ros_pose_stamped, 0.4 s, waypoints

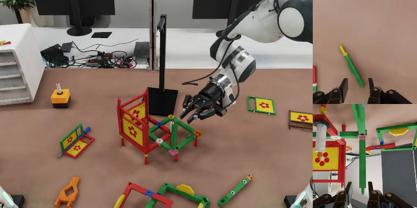R 267 -118 196, -67 70 -27, -72 -69 0, 28. L 261 716 166, 2 -4 -100, 46 -89 4, 36. Camera -502 0 817, 81 -1 -59, 0 -100 1
right_pose: {position: {x: 0.2675, y: -0.1180, z: 0.1960}, orientation: {x: -0.732, y: 0.311, z: 0.557, w: 0.239}}
right_gripper: {position: 0.0279}
left_pose: {position: {x: 0.2606, y: 0.7156, z: 0.1664}, orientation: {x: 0.971, y: 0.237, z: 0.004, w: 0.020}}
left_gripper: {position: 0.0361}

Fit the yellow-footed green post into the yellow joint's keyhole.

right_pose: {position: {x: 0.2676, y: -0.1179, z: 0.1960}, orientation: {x: -0.732, y: 0.312, z: 0.557, w: 0.238}}
right_gripper: {position: 0.0272}
left_pose: {position: {x: 0.2555, y: 0.7480, z: 0.1218}, orientation: {x: 0.942, y: 0.337, z: -0.005, w: 0.000}}
left_gripper: {position: 0.0364}
